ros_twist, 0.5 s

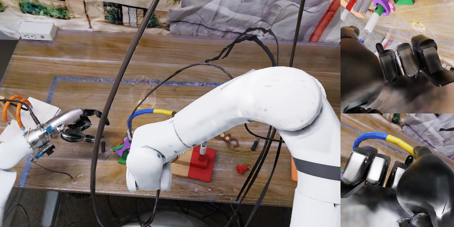R 462 -10 308, 99 -14 -3, 1 -20 98, 9, tips 3 -151 239, 2 -169 239, 9 -146 145, 33 -145 138, 48 -147 128. L 468 215 175, -11 -86 -49, 99 -13 1, 42, tips -40 144 233, -39 195 233, -13 155 133, 7 158 128, 24 168 121. Camera -8 -32 1105, 51 4 -86, 8 -100 0

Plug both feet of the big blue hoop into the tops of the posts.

right_twist: {linear: {x: -0.001, y: -0.001, z: -0.014}, angular: {x: 0.00, y: 0.00, z: 0.00}}
right_gripper: {position: 0.000}
right_thumb: {thumb_x: 0.000, thumb_y: 0.000, thumb_z: 0.000}
right_index: {index_x: 0.000, index_y: 0.000, index_z: 0.000}
right_middle: {middle_x: 0.000, middle_y: 0.000, middle_z: 0.000}
right_ring: {ring_x: 0.000, ring_y: 0.000, ring_z: 0.000}
right_little: {little_x: 0.000, little_y: 0.000, little_z: 0.000}
left_twist: {linear: {x: 0.000, y: 0.000, z: 0.000}, angular: {x: 0.00, y: 0.00, z: 0.00}}
left_gripper: {position: 0.044}
left_thumb: {thumb_x: 0.000, thumb_y: 0.000, thumb_z: 0.000}
left_index: {index_x: 0.000, index_y: 0.000, index_z: 0.000}
left_middle: {middle_x: 0.000, middle_y: 0.000, middle_z: 0.000}
left_ring: {ring_x: 0.000, ring_y: 0.000, ring_z: 0.000}
left_little: {little_x: 0.000, little_y: 0.000, little_z: 0.000}
